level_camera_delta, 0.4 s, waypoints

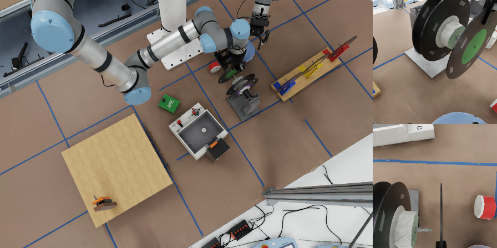R 231 1228 617, 7 100 2, -53 2 85, 3. L 341 1292 762, -12 74 -66, -98 0 18, 75. Camera 1445, 0 97 26, 100 0 0

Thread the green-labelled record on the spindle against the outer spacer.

R503501494499500499497 L500500500500500500501
